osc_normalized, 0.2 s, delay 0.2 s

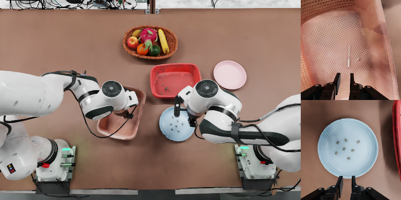R 152 -176 143, -1 -2 -100, 99 -11 0, 21. L 186 168 75, 0 0 -100, -48 -87 0, 22. Camera -89 23 1049, 35 0 -94, -1 -100 0

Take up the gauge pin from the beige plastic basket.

[0.000, 0.000, 0.000, -0.007, -0.006, -0.003, 0.53, 0.003, 0.001, 0.004, 0.000, 0.000, 0.000, 0.51]
